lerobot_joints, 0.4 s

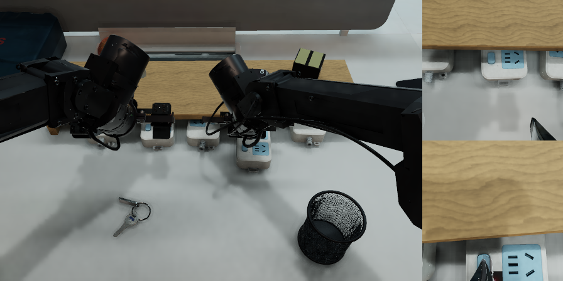R joints 34 119 89 -31 21 33, 453 -74 52, 55 -5 -83, -8 -100 1, 0. L joints -29 95 75 -38 -17 -23, 392 143 125, 55 1 -83, 0 -100 -1, 87. Camera -37 0 607, 64 0 -77, -1 -100 0
{"right_j1.pos": 34.1, "right_j2.pos": 119.2, "right_j3.pos": 89.3, "right_j4.pos": -30.7, "right_j5.pos": 21.0, "right_j6.pos": 32.6, "right_grip.pos": 0, "left_j1.pos": -29.3, "left_j2.pos": 94.7, "left_j3.pos": 74.9, "left_j4.pos": -37.6, "left_j5.pos": -17.3, "left_j6.pos": -23.3, "left_grip.pos": 99}

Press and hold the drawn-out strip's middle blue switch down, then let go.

{"right_j1.pos": 34.0, "right_j2.pos": 121.0, "right_j3.pos": 88.6, "right_j4.pos": -28.3, "right_j5.pos": 20.8, "right_j6.pos": 32.2, "right_grip.pos": 0, "left_j1.pos": -29.3, "left_j2.pos": 94.7, "left_j3.pos": 74.9, "left_j4.pos": -37.6, "left_j5.pos": -17.3, "left_j6.pos": -23.3, "left_grip.pos": 100}
